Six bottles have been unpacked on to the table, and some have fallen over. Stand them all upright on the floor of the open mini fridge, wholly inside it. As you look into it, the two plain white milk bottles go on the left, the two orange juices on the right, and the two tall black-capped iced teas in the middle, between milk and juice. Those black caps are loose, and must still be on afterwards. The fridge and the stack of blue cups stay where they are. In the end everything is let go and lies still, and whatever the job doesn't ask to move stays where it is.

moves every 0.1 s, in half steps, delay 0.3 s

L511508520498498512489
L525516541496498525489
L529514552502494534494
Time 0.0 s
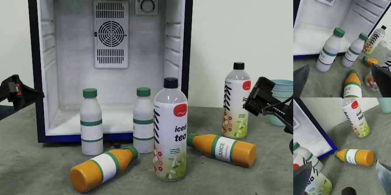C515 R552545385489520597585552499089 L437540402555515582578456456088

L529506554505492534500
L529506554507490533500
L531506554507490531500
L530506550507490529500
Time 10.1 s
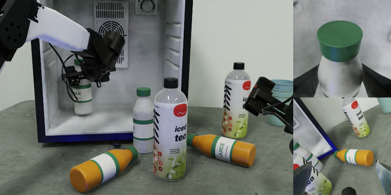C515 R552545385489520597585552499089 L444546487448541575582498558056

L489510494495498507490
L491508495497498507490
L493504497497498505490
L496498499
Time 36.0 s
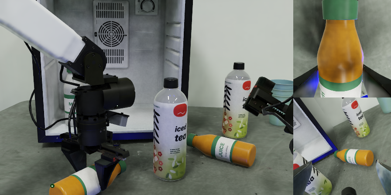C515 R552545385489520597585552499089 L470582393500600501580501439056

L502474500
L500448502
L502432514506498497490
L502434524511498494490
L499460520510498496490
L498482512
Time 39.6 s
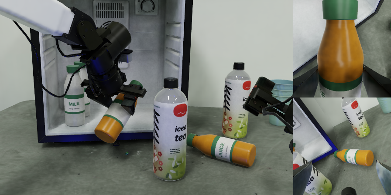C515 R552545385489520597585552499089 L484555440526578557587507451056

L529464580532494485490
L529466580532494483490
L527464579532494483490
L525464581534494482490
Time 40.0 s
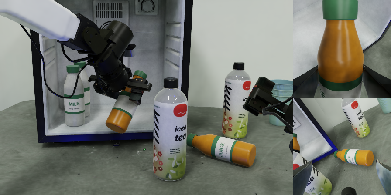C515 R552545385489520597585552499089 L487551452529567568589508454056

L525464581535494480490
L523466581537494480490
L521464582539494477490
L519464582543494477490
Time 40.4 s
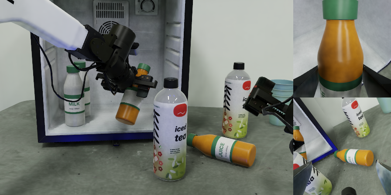C515 R552545385489520597585552499089 L491549464532554578590508458056

L517462580544494475490
L513464579546496474490
L511464577546496474490
L506464552533498480490
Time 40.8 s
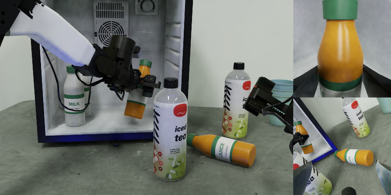C515 R552545385489520597585552499089 L494549477533535588592507462056

L507470541531500481490
L511472541531502481490
L507480541532500483490
L504480524522500488490
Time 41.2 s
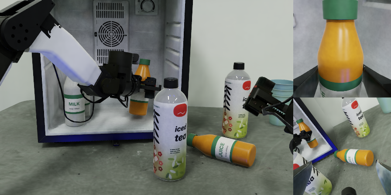C515 R552545385489520597585552499089 L494548487533516593594505466056

L504480513518502489490
L506484511515502490490
L504490512513502492490
L504494510511502492490
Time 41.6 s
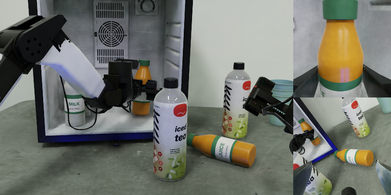C515 R552545385489520597585552499089 L495550493533506594594504467056

L506490509513502492490
L506492509511502492490
L504496510509502494490
L503498506507502495490
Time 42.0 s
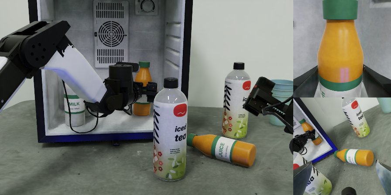C515 R552545385489520597585552499089 L495552494533503594594504467056

L502496502507502495490
L502496500506502497490
L500496500506502497490
L502496500506502497490
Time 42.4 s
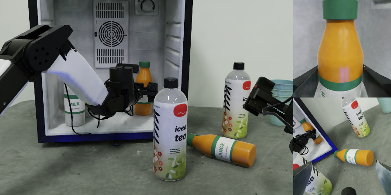C515 R552545385489520597585552499089 L496552495533501595594503467056

L502496500506502497490
L502496500
hold
hold
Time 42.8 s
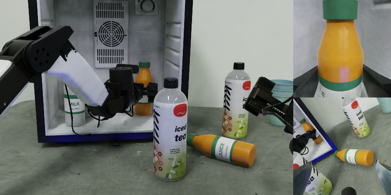C515 R552545385489520597585552499089 L496552495533499594594503467056

hold
hold
L500498500500500498522
L500498500500500498522
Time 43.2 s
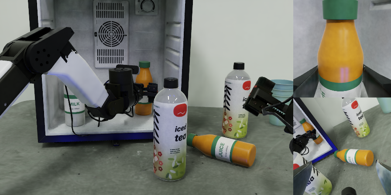C515 R552545385489520597585552499089 L496552495533499594594503467056

L500504500498500500516
L498518500494500503500
L498520500492500503500
L498516500494500503500
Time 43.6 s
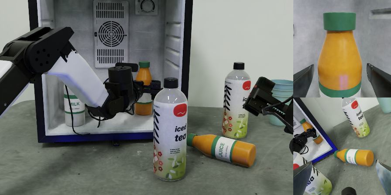C515 R552545385489520597585552499089 L496549495533495594594502467076

L500512500
L500504500
hold
hold
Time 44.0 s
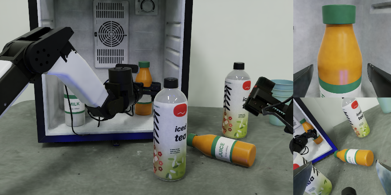C515 R552545385489520597585552499089 L496551496533498594594502467077

hold
L492498475
L484494450
L484478438
L484468438
L484470438502502500500
L484474438498504500500
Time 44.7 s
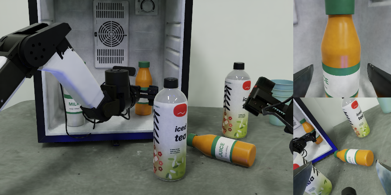C515 R552545385489520597585552499089 L493552488534500594594503466077

L490472437496506503500
L496474436494508503500
L500478435491510506500
L500482435487512508500
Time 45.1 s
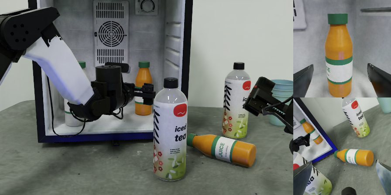C515 R552545385489520597585552499089 L490547476536502593593503464077

L502482435487514508500
L503484433487516508500
L505486432485516510500
L505484432485516510500
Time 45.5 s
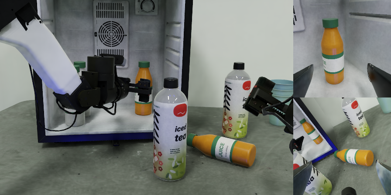C515 R552545385489520597585552499089 L489543464542510590590505457077

L503484433485516510500
L503488431485518508500
L503488431485518508500
L503488431487518508500
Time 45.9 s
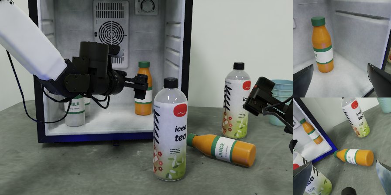C515 R552545385489520597585552499089 L489540452550521584585506448077

L503488431487518508500
L503488431487520508500
L503490431489520508500
L503490429489520508500
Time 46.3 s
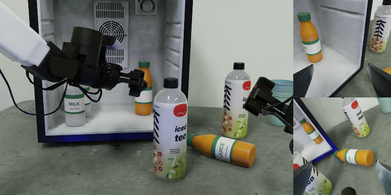C515 R552545385489520597585552499089 L489537439558530576578505438077

L505492428491518508500
L507492428491518508500
L509496430491520508500
L509496430493520507500
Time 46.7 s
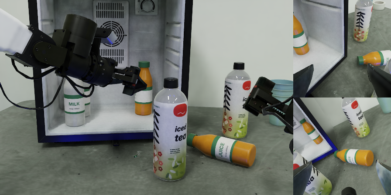C515 R552545385489520597585552499089 L490535426565538566570503429077

L512498435495518505500
L511498443495514505500
L509498456497512505500
L504496475498506502500
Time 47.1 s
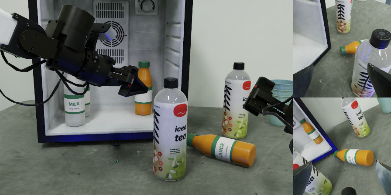C515 R552545385489520597585552499089 L492535413570545555561502421077

L505492481500504500500
L507492479500506498500
L507490479
L505492481500504500500
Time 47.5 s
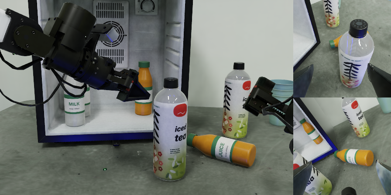C515 R552545385489520597585552499089 L493536407572549550556502417077

L503494483500504500500
L504492485500504500500
L504490485
L504492487500504498500
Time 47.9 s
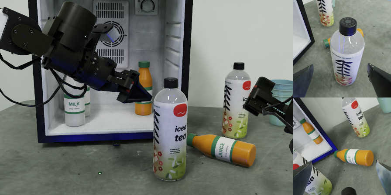C515 R552545385489520597585552499089 L494537403573550547554501416077

L503490493
L502492498
L502490498
L502490498
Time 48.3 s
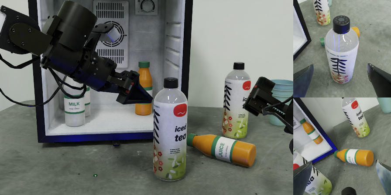C515 R552545385489520597585552499089 L495536401574550545552501415077

L502490500
L502492500
L502494500
L502494500
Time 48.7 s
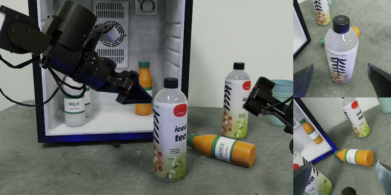C515 R552545385489520597585552499089 L495536401574550545552501415077

L502496500
hold
hold
hold
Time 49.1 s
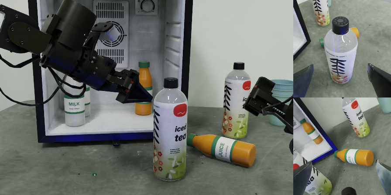C515 R552545385489520597585552499089 L495536401574549545552501414077

L520512511500500500511
L538526522500500500511
L549532528500500500506
L551530530
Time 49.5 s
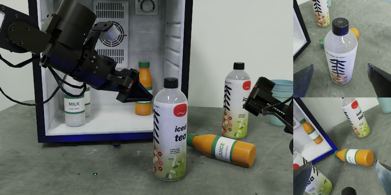C515 R552545385489520597585552499089 L496536402574549545552501414082

L547524529
L538522524
L532518521
L518512513
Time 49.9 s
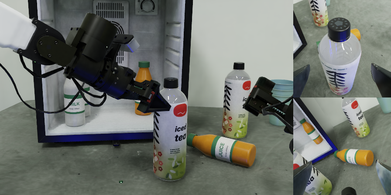C515 R552545385489520597585552499089 L505543407574550545552501414087

L514510512
L514510512
L514514512
L512512510
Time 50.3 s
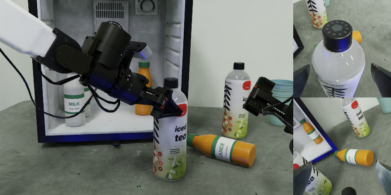C515 R552545385489520597585552499089 L510545410574549545552501414087

L512510510
L512510510
L510512511
L508510509
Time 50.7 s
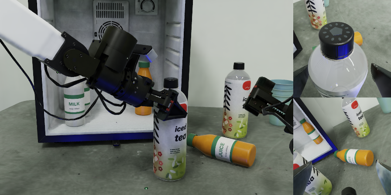C515 R552545385489520597585552499089 L513547411574549545552501414087

L503506506
L501504504
L501504504
L500504502
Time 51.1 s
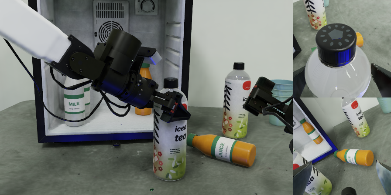C515 R552545385489520597585552499089 L514548412574549545552501414087

L498504502
L498504502
L498504502
hold
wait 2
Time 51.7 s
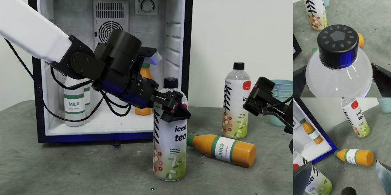C515 R552545385489520597585552499089 L514548413574549545552500414087

L500502500500500502472
L500502500500500500472
L500500500500500500484
L500500500500498500494
L500500500500498500494
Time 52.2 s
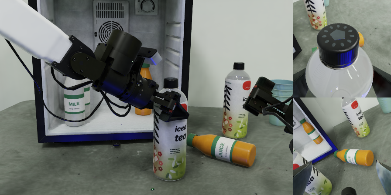C515 R552545385489520597585552499089 L514548413574549545552501414066

L500500498500500500494
L498476500500498500504
L498452500
L491438510502494500500
L486438516502490500500
L488466512500492502500
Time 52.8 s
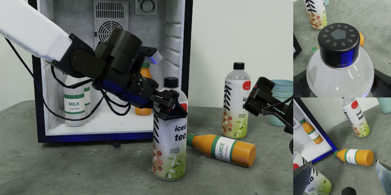C515 R552545385489520597585552499089 L514545413574550545552501415066

L491488508
L494500503
L496496503
L498496502
